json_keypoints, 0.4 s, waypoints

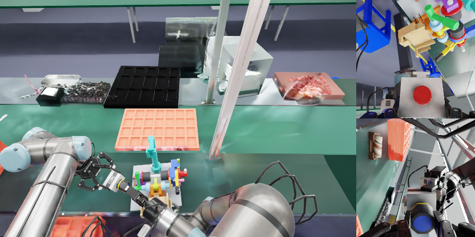R 221 219 289, 53 85 3, -17 7 98, 37. L 237 267 302, -23 -84 -49, 91 -36 18, 61. Camera -59 10 974, 68 4 -73, 5 -100 0
{"right": {"points": [157.2, 117.9, 285.3, 225.9, 217.5, 261.2, 216.1, 221.5, 317.2]}, "left": {"points": [265.4, 367.5, 360.3, 274.5, 252.0, 309.1, 200.0, 281.4, 294.2]}}

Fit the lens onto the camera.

{"right": {"points": [158.5, 116.7, 298.5, 217.8, 220.1, 281.4, 224.4, 217.5, 300.1]}, "left": {"points": [264.9, 366.9, 360.4, 255.3, 258.8, 305.3, 218.2, 273.5, 297.9]}}
